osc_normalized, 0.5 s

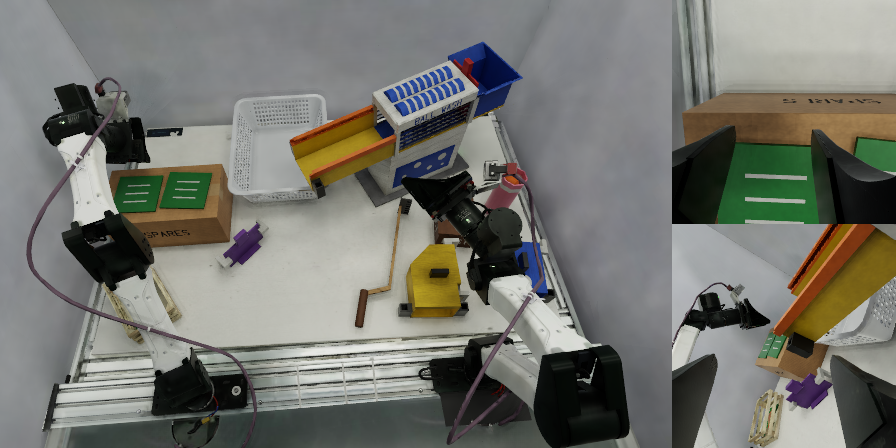R 323 -175 279, 85 50 16, 37 -36 -86, 82. L 531 468 181, 62 -1 -78, -2 -100 0, 55. Camera -141 10 932, 51 -3 -86, -7 -100 -1

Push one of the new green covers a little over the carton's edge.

[-0.002, 0.000, -0.008, 0.000, 0.000, 0.000, -1.00, 0.009, -0.019, -0.214, 0.000, 0.051, -0.014, -0.32]
